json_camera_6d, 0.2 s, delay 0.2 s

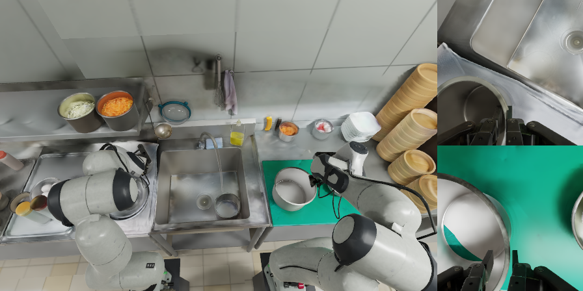R 484 196 1141, -9 54 84, 99 0 10, 28. L -419 127 1301, 13 29 95, 54 78 -31, 10. Camera 1540, -1 -56 -83
{"right": {"position": [0.484, 0.196, 1.141], "rotation": [-0.054, -0.842, 0.536, 0.994, 0.003, 0.105], "gripper": 0.028}, "left": {"position": [-0.419, 0.127, 1.301], "rotation": [0.830, -0.555, 0.054, 0.543, 0.781, -0.310], "gripper": 0.010}}

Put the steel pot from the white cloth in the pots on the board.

{"right": {"position": [0.471, 0.165, 1.083], "rotation": [-0.060, -0.830, 0.554, 0.995, -0.005, 0.100], "gripper": 0.031}, "left": {"position": [-0.419, 0.127, 1.301], "rotation": [0.830, -0.555, 0.055, 0.543, 0.781, -0.309], "gripper": 0.000}}
